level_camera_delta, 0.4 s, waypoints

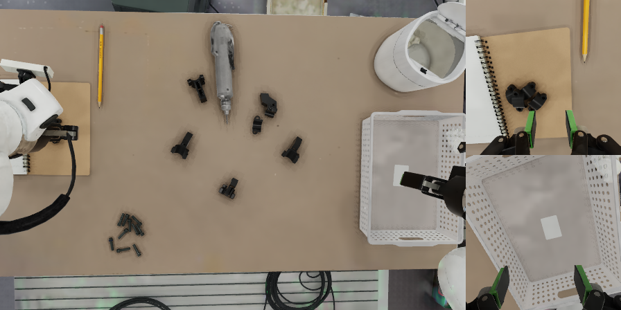R 424 676 -95, 0 100 0, 95 0 -30, 83. L -316 732 14, 0 100 1, 100 0 -6, 38. Camera 803, 6 100 -5, 100 -6 0

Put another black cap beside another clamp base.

R500500500500500500501 L448501496499499500499
